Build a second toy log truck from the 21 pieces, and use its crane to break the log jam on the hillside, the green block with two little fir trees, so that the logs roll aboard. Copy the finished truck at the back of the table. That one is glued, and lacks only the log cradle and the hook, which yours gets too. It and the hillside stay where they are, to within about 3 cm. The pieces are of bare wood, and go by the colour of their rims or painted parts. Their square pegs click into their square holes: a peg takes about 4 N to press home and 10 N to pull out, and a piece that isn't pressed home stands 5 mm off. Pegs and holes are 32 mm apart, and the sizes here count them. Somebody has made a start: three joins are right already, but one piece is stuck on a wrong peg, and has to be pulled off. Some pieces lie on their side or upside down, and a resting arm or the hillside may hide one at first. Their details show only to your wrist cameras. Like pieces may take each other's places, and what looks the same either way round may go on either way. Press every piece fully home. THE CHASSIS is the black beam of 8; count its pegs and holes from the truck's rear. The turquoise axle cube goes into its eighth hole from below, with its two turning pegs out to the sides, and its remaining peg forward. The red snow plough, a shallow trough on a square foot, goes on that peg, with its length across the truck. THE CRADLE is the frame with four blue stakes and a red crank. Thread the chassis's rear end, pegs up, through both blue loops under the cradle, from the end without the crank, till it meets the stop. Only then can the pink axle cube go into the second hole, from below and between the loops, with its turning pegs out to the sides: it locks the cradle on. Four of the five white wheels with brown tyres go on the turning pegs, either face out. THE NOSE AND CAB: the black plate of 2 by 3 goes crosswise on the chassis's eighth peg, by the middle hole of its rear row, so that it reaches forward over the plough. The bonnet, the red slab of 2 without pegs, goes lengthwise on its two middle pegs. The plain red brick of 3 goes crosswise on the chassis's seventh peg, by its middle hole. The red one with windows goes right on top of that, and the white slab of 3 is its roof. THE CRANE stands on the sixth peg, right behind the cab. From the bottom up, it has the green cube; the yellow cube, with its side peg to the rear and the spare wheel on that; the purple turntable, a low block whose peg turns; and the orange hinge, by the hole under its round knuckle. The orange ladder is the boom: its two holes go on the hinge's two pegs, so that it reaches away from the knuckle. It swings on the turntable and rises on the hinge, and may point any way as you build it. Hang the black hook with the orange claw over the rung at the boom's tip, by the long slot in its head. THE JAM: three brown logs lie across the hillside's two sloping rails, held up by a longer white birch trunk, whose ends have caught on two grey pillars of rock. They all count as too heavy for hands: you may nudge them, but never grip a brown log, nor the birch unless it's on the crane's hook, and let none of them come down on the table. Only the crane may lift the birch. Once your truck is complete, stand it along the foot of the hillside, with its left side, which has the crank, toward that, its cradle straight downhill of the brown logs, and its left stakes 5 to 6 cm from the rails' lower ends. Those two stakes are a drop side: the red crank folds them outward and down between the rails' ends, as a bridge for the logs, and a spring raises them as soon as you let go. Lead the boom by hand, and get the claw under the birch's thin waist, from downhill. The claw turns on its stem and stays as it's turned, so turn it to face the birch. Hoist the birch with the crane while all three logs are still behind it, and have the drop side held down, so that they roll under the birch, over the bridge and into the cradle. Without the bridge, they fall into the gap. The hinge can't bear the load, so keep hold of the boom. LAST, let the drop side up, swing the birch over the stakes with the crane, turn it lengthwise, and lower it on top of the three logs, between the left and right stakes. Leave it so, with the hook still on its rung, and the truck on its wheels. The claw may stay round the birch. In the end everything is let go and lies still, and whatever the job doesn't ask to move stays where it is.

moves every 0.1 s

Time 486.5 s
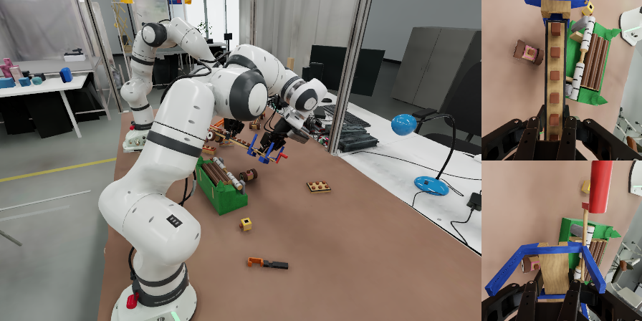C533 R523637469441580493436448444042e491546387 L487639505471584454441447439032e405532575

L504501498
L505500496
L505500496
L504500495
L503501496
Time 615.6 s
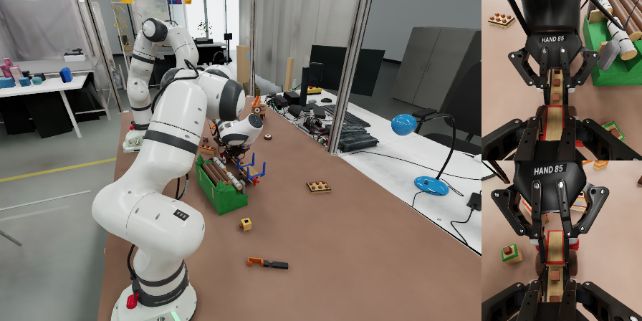C533 R489672520471580552588500548032e477551398 L487667524531577444412500452031e402530586

R499506498499500501490 L500500499
R499508497 L501499499
R499509497 L501498499
R499511496 L502497499
R498512496 L502496499499500499490
R498513496 L502495499
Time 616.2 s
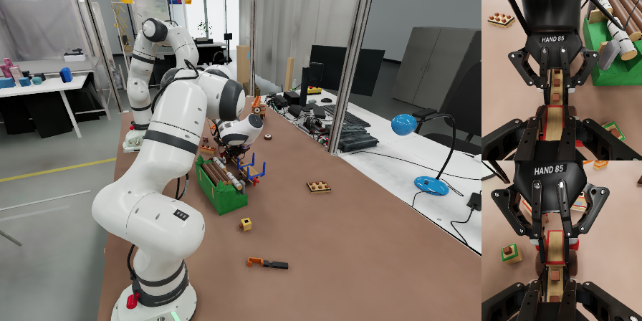C533 R489672520471580552588500548032e477551398 L487667524531577444412500452031e403530586

R498514495 L503494498
R498514495498499501490 L503492498
R498515495 L504491498
R498515495 L505490498499500498490
R498515495 L505489497
R498515495 L505487497499500497490
R498515495 L505486497499500497490
R498515495 L505485497499500497490
R498515495 L505484497499500497490
R498515495 L505484497499500497490
R498515495 L505484497499500497490
R498515495 L505484497499500497490
R498515495 L505484497499500497490
R498515495 L505484497499500497490
R498515495 L505484497499500497490
R498515495 L505485497498500497490
R497515495 L504487497
R494515496 L500497498
R494515496 L493510502
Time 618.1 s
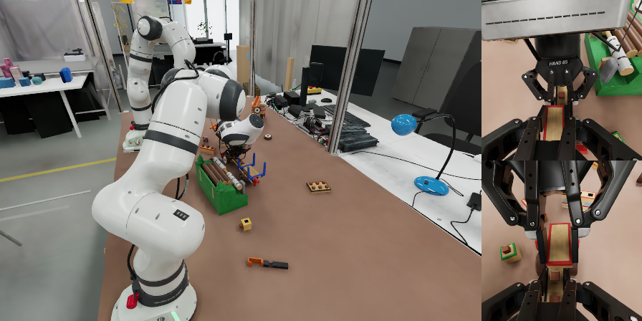C533 R490672519471580552588501548032e477551398 L492658522535574442412505453031e398527584

R494515496 L489519504501499504490
R494515496 L488522505501499504490
R494515496 L488522505501499504490
R500500500500500500490 L500500500500500500490
hold
L499502501
